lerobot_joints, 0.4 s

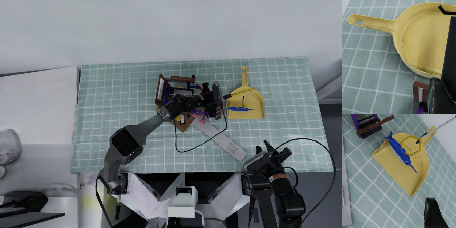R joints 5 10 -37 -2 64 -46, 122 -293 270, 82 3 -57, 46 -64 62, 27. L joints -47 118 -94 -34 25 61, 347 -164 173, 31 -70 -64, -95 -21 -24, 15. Camera 0 -11 1062, 30 6 -95, 1 -100 -6
{"right_j1.pos": 4.8, "right_j2.pos": 10.1, "right_j3.pos": -36.8, "right_j4.pos": -1.8, "right_j5.pos": 64.2, "right_j6.pos": -45.6, "right_grip.pos": 27, "left_j1.pos": -47.0, "left_j2.pos": 118.3, "left_j3.pos": -94.2, "left_j4.pos": -34.4, "left_j5.pos": 25.3, "left_j6.pos": 60.6, "left_grip.pos": 15}

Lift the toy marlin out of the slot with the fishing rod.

{"right_j1.pos": 4.8, "right_j2.pos": 10.1, "right_j3.pos": -36.8, "right_j4.pos": -1.8, "right_j5.pos": 64.2, "right_j6.pos": -45.6, "right_grip.pos": 28, "left_j1.pos": -47.3, "left_j2.pos": 118.7, "left_j3.pos": -94.6, "left_j4.pos": -31.0, "left_j5.pos": 23.2, "left_j6.pos": 58.1, "left_grip.pos": 0}
